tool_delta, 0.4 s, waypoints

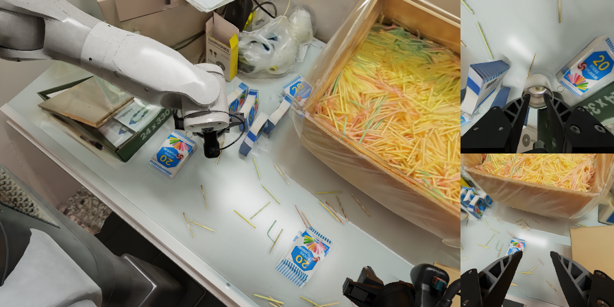R 237 557 25, 22 84 49, 92 -1 -40, 51. L -45 707 373, -3 96 27, -99 0 -10, 25. Camera 776, 0 92 40, 100 0 0

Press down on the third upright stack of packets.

R540418567479503525499 L510481470523473529499
